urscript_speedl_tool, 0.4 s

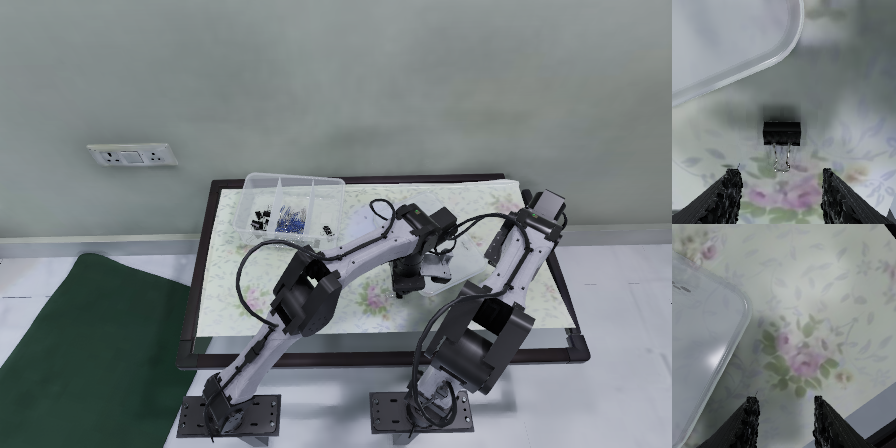R 362 802 428, 20 95 25, 80 -1 -60, 29. L 141 877 423, 1 100 1, 5 1 -100, 41. Camera 938, -1 83 56, 100 2 0

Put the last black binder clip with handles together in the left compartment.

speedl(in_tool([0.000, 0.000, 0.000, 0.00, 0.00, 0.00]), a=5) # right
rq_move(173) # right
speedl(in_tool([-0.001, -0.001, 0.048, 0.00, 0.00, -0.03]), a=5) # left
rq_move(140) # left
